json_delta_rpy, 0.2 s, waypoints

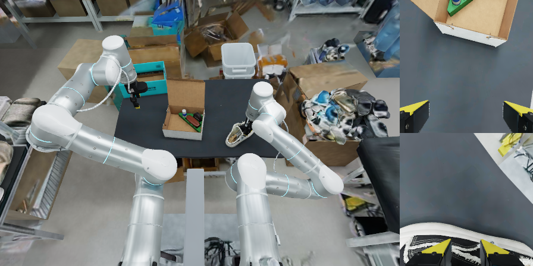R 619 -305 85, 0 1 -100, -75 66 1, 32. L 739 392 270, 0 0 -100, -99 -12 0, 85. Camera -117 -18 1266, 53 2 -85, 0 -100 -2

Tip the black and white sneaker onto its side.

{"right": {"position": {"x": 9.1, "y": 6.7, "z": 11.0}, "rotation": {"roll": -0.2, "pitch": -0.3, "yaw": 0.2}, "grip": 0.36}, "left": {"rotation": {"roll": -0.1, "pitch": 0.0, "yaw": 0.1}, "grip": 1.00}}
